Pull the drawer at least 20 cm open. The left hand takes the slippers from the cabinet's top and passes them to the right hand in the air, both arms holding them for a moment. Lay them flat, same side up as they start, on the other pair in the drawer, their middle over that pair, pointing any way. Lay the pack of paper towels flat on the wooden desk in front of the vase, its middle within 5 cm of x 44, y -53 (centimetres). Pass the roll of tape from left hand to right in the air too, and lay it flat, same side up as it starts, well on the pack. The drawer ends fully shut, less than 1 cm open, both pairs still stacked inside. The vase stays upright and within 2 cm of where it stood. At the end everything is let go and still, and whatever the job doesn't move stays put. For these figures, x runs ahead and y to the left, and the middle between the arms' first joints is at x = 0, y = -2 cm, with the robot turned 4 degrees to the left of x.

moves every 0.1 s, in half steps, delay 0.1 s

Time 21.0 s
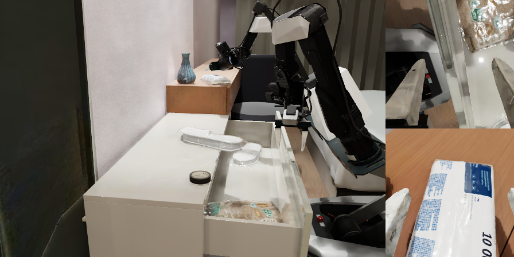C515 R531547712460534585590500543102 L577587510494599485406499535085

R518496449491478491500 L453460533496534503516
R514496462494484495500 L466474526498522504506
R514494460493484497500 L472484526497524505500
R516496448490478493500 L470490526495534506500
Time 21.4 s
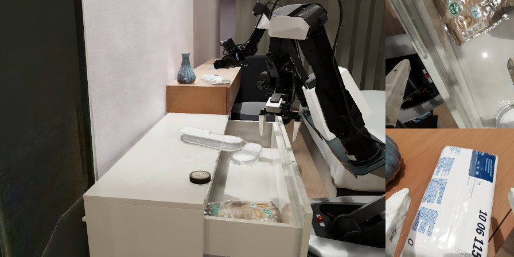C515 R533547705451540578584498554102 L569581515488598485415497552100

R521498437487474489500 L468494534496538509500
R519492436488472492500 L471500533497538512500
R520498434489472490500 L473504534497538512500
R520500434491474491500 L474506532497536512500
